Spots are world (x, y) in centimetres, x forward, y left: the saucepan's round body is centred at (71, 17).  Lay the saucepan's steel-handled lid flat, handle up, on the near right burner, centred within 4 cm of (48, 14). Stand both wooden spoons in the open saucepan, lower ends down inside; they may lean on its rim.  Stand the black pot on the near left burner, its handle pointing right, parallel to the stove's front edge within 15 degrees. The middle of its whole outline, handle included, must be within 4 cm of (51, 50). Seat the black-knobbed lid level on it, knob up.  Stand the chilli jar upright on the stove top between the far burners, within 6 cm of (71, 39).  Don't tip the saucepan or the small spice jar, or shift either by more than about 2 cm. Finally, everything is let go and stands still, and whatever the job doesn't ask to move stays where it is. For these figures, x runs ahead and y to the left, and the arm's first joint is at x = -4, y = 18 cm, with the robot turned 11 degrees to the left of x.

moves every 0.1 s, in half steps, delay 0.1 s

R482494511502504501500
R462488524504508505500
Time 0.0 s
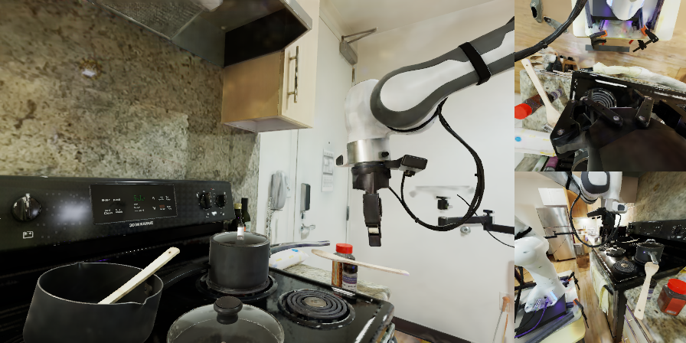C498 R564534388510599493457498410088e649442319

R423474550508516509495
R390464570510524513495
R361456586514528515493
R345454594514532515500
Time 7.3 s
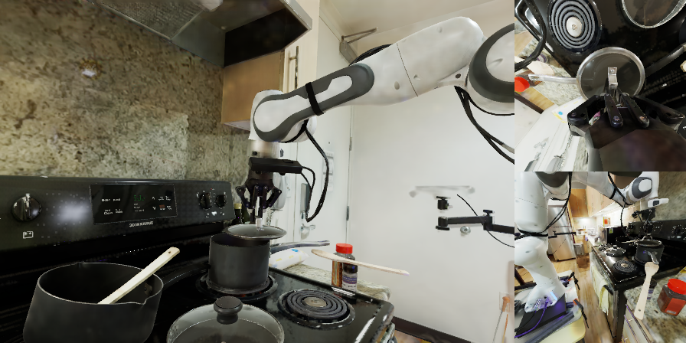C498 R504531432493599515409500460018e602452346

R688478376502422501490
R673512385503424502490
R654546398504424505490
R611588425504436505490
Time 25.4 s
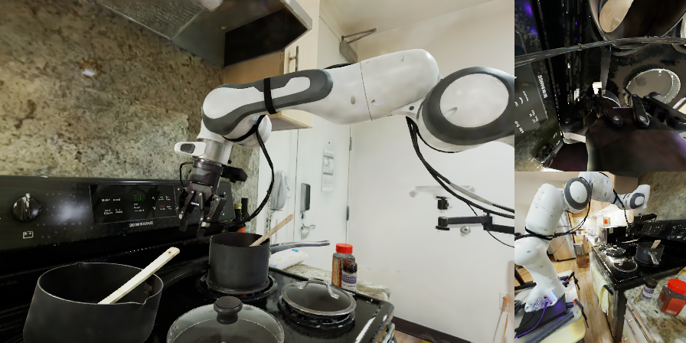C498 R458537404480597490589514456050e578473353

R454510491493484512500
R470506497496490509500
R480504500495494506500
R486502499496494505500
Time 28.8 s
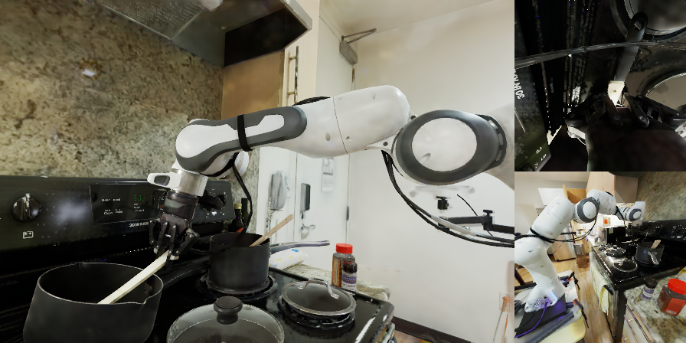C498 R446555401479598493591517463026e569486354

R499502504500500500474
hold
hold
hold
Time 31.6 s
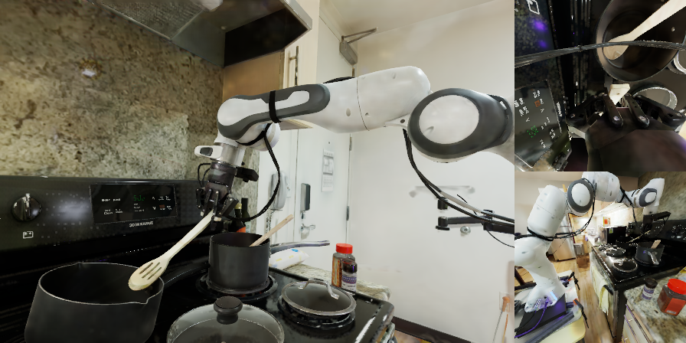C498 R469534427480598494585514449025e581474360

R650450530487544498490
R660452513490560497490
R675460483491572496490
R680466463492580497490
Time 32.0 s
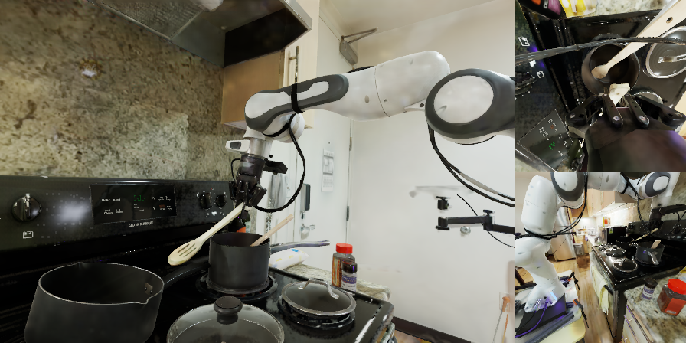C498 R493527438483598494569508428025e593463359

R688474446494582495490
R694480438496584495490
R695484436496586495490
R692488434498586496490
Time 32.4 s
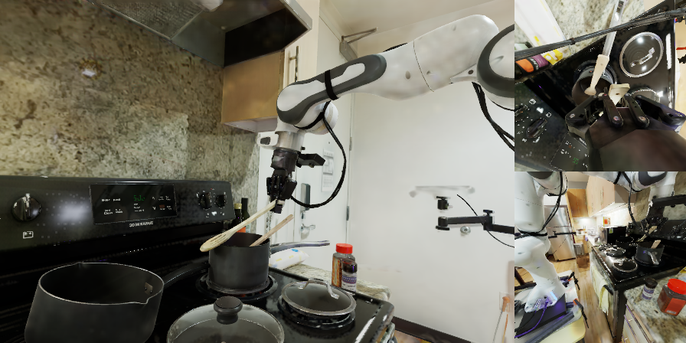C498 R520523436487599497533501406025e608450349

R668498439499584492490
R645510446501584486490
R557530460501558478490
R481546476502534471490
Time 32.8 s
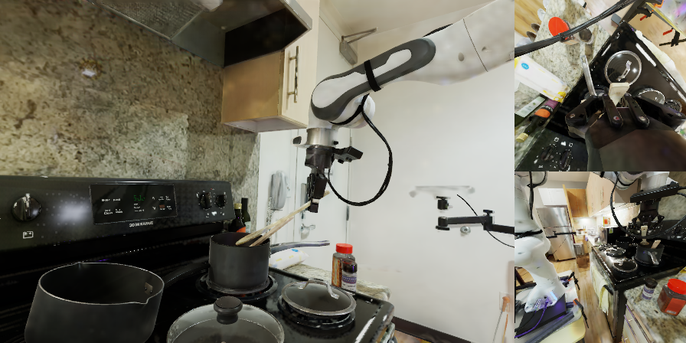C498 R542522431496600500494499400025e619444341

R435552486500516473490
R413554500499508474490
R418552509500504477490
R429548514500502480490
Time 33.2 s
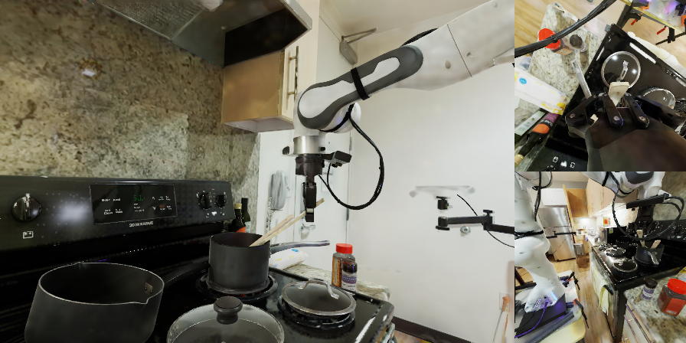C498 R535529428506600499488500401025e614446343

R445538514500502483490
R457528510501502486490
R471514508500504490490
R484504505502504494490
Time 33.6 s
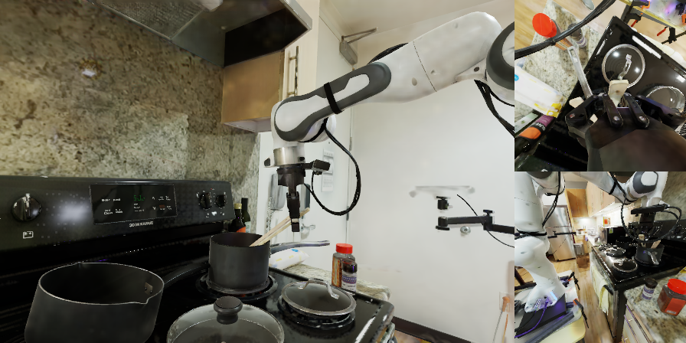C498 R526536430515599498489499401025e603452349

R490498503
R496496499
R497494498501504498526
R497496498501504498526
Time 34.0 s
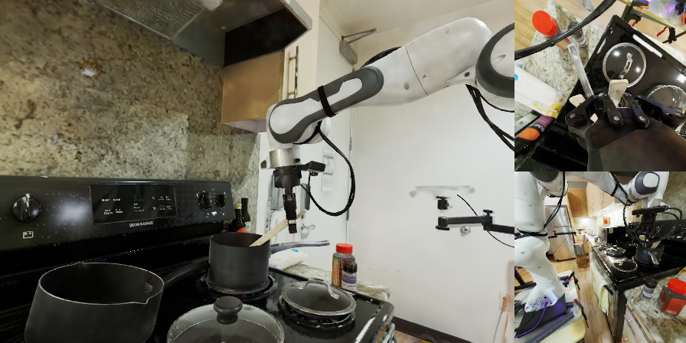C498 R526536431516599497488499401025e601453350

R497496498503502500526
R496498499503500500517
R497500498502500501507
hold
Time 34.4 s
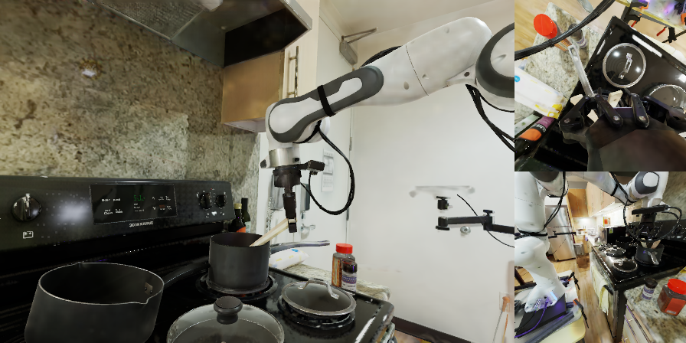C498 R525536430516599498487500401051e601453350

hold
hold
hold
hold
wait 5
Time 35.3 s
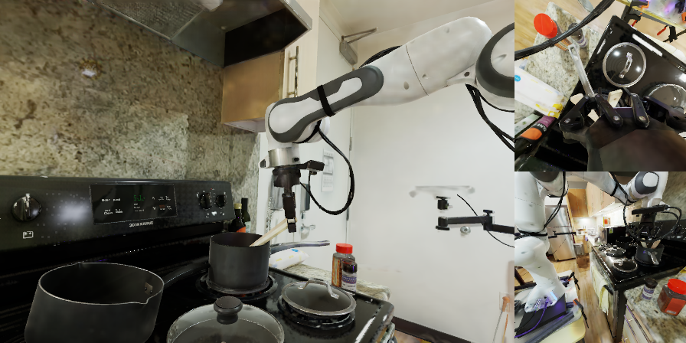C498 R525535431516599499487501401050e601453350

hold
R501500496
R501502496
R501500496
R501500496
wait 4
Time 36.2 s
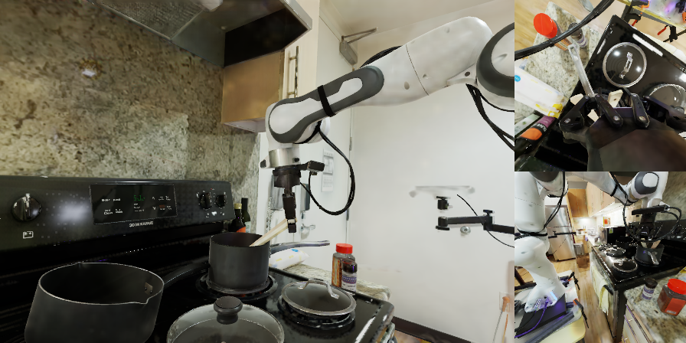C498 R525536431516599498487501401050e601453350

hold
hold
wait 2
R497478500500500500506
R496458502500500500506
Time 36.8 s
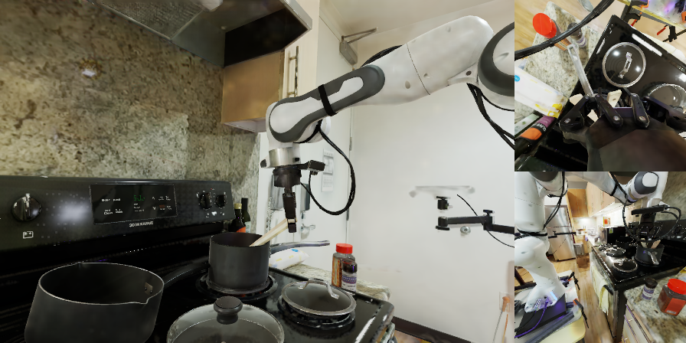C498 R525535430516599498487500401052e602453349

R489424494500500500513
R482398487500500500509
R463418442502504511506
R443452402503508522500
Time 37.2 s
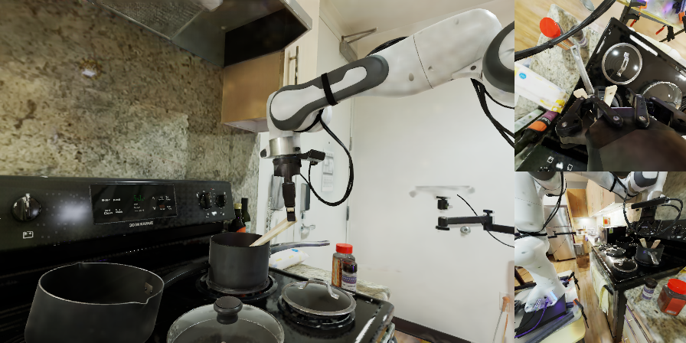C498 R523525429512599500487501401065e604451347

R433490365504512531500
R431516346506514535500
R437534338506514535500
R443542335506514535500
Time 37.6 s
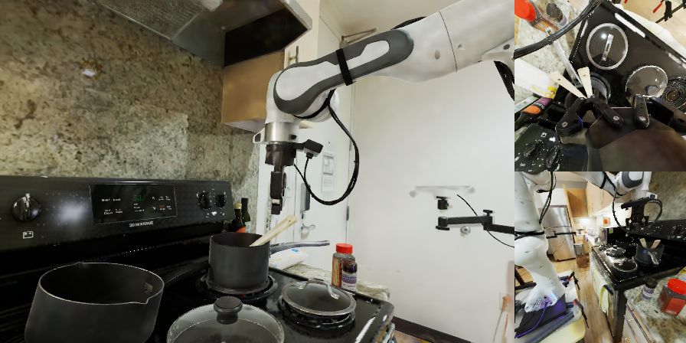C498 R509524409494600502483501402065e611446339

R448548339506514535505
R447552343505514534505
R453554355504514531506
R454552368504514528500
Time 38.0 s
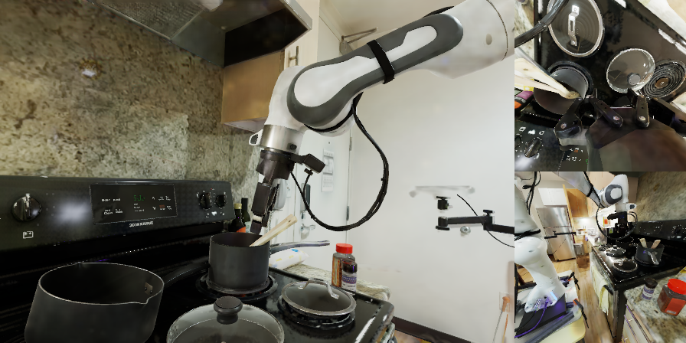C498 R498531385477597506477501403071e619443331

R461544391503512522500
R466536409503510520500
R475524436503508512500
R482514457503506510500
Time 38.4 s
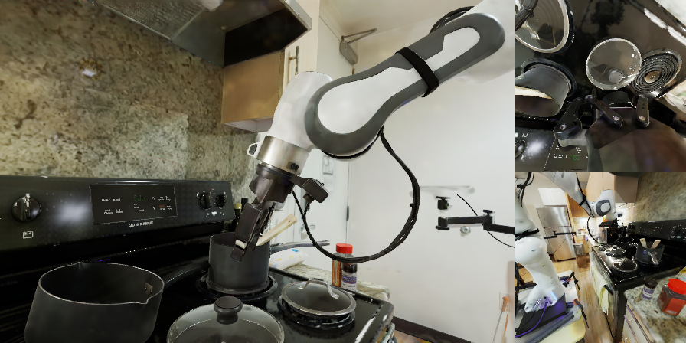C498 R492539369466594508473498404073e621442328

R488504479504504505500
R493498492
R496494499
R497494500
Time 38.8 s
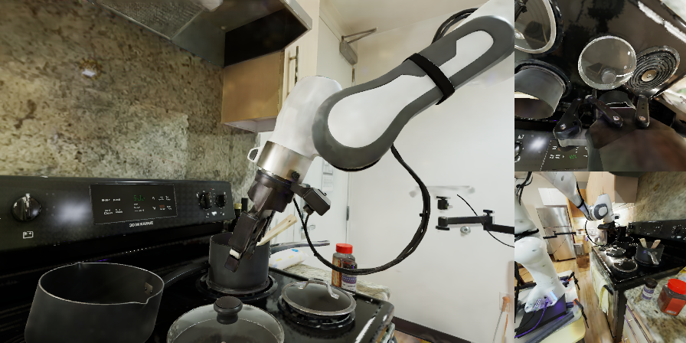C498 R491540367463593509472498404073e622442327

R497494500
R496494499
R497496500
hold
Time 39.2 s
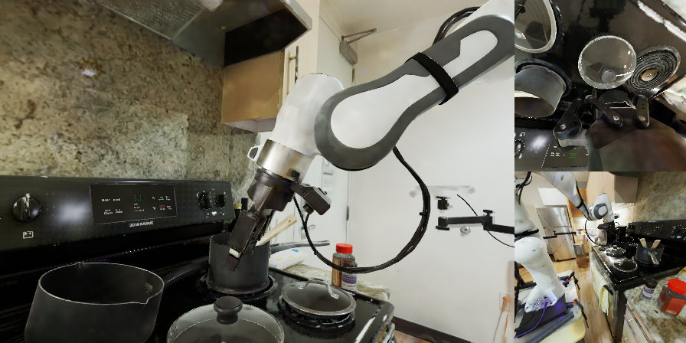C498 R491539366463593510472499404073e622442327

R499500504
R499500504
R499500504
hold
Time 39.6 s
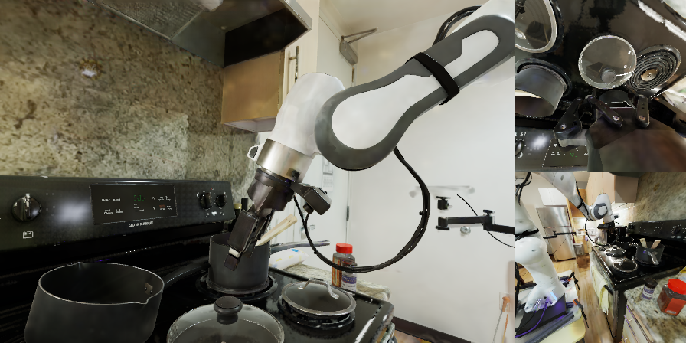C498 R491539367463593510471499404073e622442327

hold
hold
hold
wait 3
R497520500
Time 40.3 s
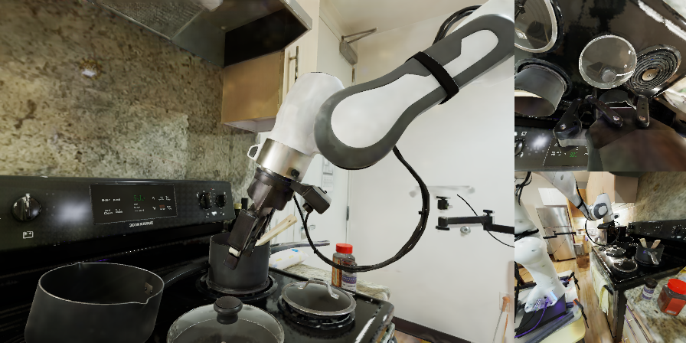C498 R491539367464593510471499404073e622442327

R497540500
R494566501
R492586501
R488590503
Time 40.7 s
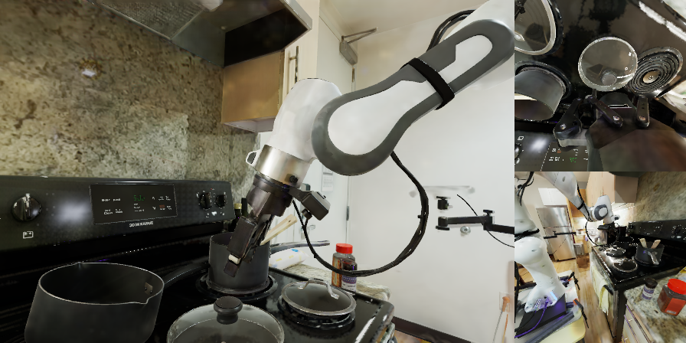C498 R491545367465593510471499404073e619443328

R486588502
R485574504
R482564504
R484548505
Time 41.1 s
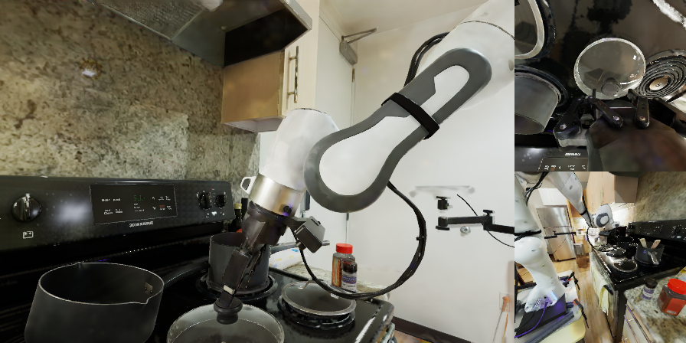C498 R489557367466594509472499404073e612445331

R485536504
R488522503
R490510503
R492504501
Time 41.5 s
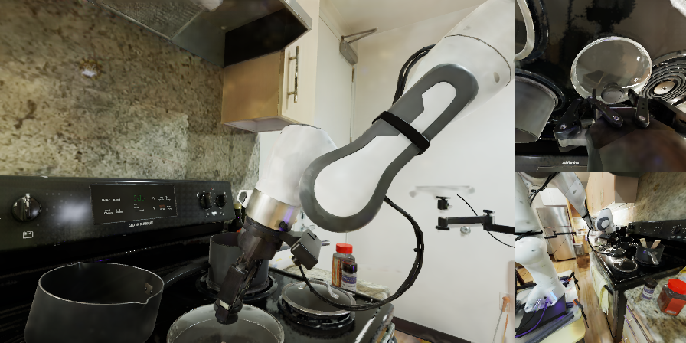C498 R489561367466594509472499404073e609446332

R492502501
R492502501502500504460
R492502501502500504460
R494502501502502504460
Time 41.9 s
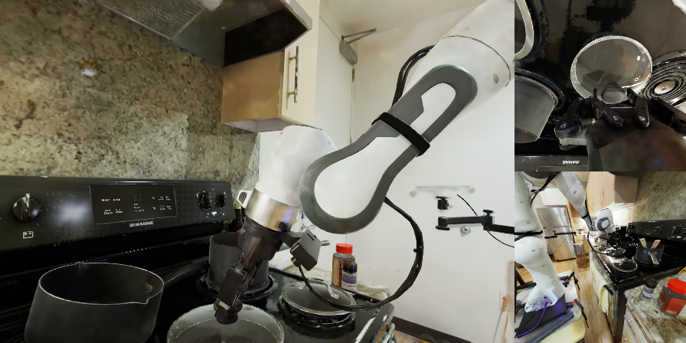C498 R488561368465593510472500404059e609446332

R497504500500502503460
R500504500499500502460
R501504498500500500460
R503504500500500500460
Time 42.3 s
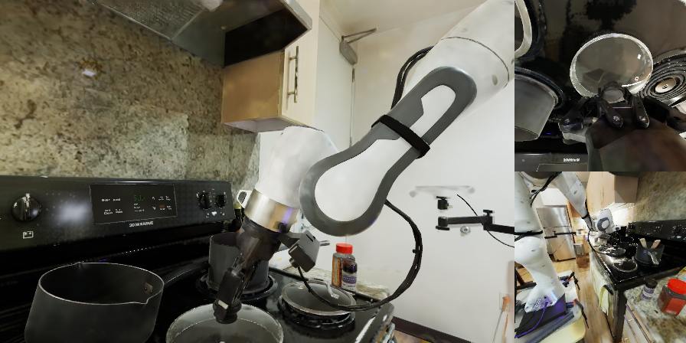C498 R487561368464593510471500404052e608446332

R503504500
R503504500
R503504500
R504504498
R504504498
R504504498
R504504498
R504504498
R504504498
R504504498
R504504498
R504504498
R512484494
R518466489
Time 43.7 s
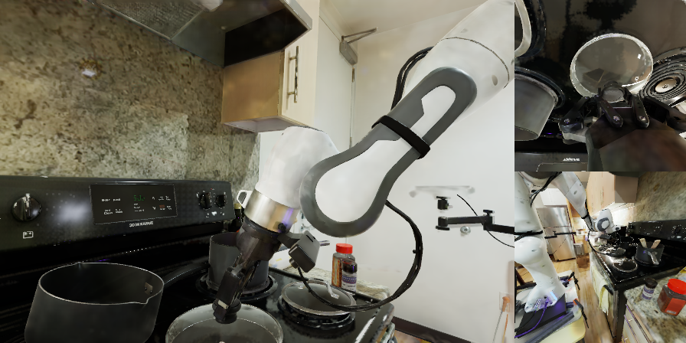C498 R487561368464593511471500404052e609446332

R522428487498500499490
R528392483496498499490
R526340482494496501490
R520298483493494502490
R484288488493492502490
